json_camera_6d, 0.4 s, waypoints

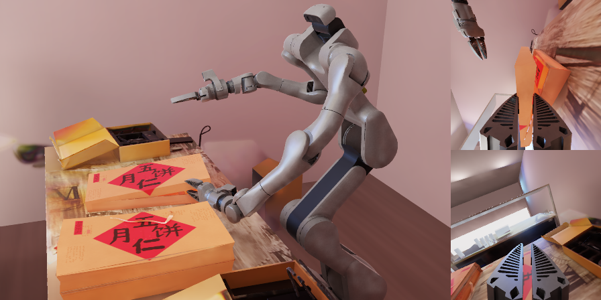R -224 -219 2246, -96 25 -9, -8 4 100, 21. L -145 147 2052, -59 -19 78, 15 93 34, 38. Base. Camera 919, 0 -94 -34
{"right": {"position": [-0.224, -0.219, 2.246], "rotation": [-0.250, -0.968, 0.016, -0.082, 0.038, 0.996], "gripper": 0.021}, "left": {"position": [-0.145, 0.147, 2.052], "rotation": [0.793, -0.317, 0.521, 0.147, 0.928, 0.341], "gripper": 0.038}, "base": [0.000, 0.000, 0.000]}

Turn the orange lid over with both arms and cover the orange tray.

{"right": {"position": [-0.224, -0.219, 2.246], "rotation": [-0.250, -0.968, 0.016, -0.082, 0.038, 0.996], "gripper": 0.022}, "left": {"position": [-0.145, 0.151, 2.053], "rotation": [0.793, -0.317, 0.520, 0.147, 0.928, 0.341], "gripper": 0.000}, "base": [0.000, 0.000, 0.000]}
